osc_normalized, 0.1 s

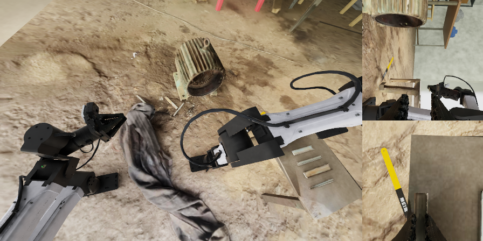R 34 -565 293, 12 -51 -85, -99 -10 -8, 10. L 185 80 244, 41 -91 -1, 2 0 100, 23. Camera -43 -46 651, 41 -18 -90, -20 -97 10

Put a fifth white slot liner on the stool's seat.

[-0.045, -0.022, -0.039, -0.006, 0.011, -0.027, 1.00, 0.000, 0.000, 0.000, 0.000, 0.000, 0.000, 0.52]
